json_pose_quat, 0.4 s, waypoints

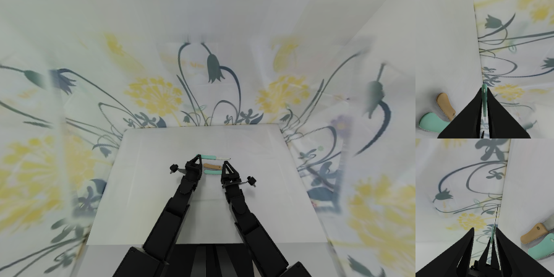R 379 -63 122, 98 20 -3, -3 1 -100, 39. L 424 62 99, 94 -25 -25, 25 -3 97, 8. Base. Camera 223 23 641, 49 -1 -87, 0 -100 1
{"right": {"position": [0.379, -0.063, 0.122], "rotation": [0.542, -0.551, 0.458, -0.439], "gripper": 0.039}, "left": {"position": [0.424, 0.062, 0.099], "rotation": [0.493, 0.617, 0.492, 0.366], "gripper": 0.008}, "base": [0.000, 0.000, 0.000]}

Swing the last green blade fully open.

{"right": {"position": [0.373, -0.084, 0.129], "rotation": [0.541, -0.552, 0.456, -0.441], "gripper": 0.040}, "left": {"position": [0.385, 0.055, 0.076], "rotation": [0.435, 0.649, 0.540, 0.313], "gripper": 0.000}, "base": [0.000, 0.000, 0.001]}
